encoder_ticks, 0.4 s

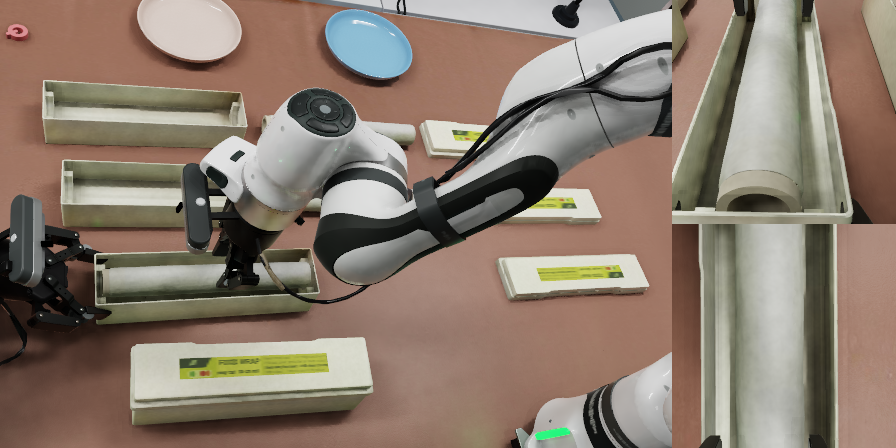R joints 27 29 33 -120 -22 150 -18, 293 10 83, 0 13 -99, 100 4 0, 47. L joints 51 79 -55 -160 -2 202 111, 289 170 32, 3 -87 -49, -100 -4 0, 81. Camera -113 183 892, 48 -36 -80, -17 -93 32
2352,2383,2424,688,1798,3755,1844,47,2633,2952,1419,227,2030,4349,3310,81

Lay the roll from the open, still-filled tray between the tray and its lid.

2364,2408,2414,704,1789,3769,1856,47,2633,2952,1419,227,2030,4349,3310,40
